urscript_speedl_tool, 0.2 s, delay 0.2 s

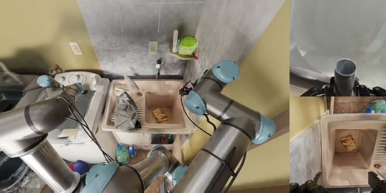R 249 500 446, -2 89 47, -100 -4 3, 88. L -669 740 684, -12 89 43, -95 2 -32, 36. Camera 1354, -2 75 66, 100 2 0

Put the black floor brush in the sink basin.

speedl(in_tool([0.000, 0.000, 0.000, 0.00, 0.00, 0.00]), a=5) # right
rq_move(0) # right
speedl(in_tool([-0.036, -0.013, -0.137, 0.00, 0.00, 0.00]), a=5) # left
rq_move(255) # left
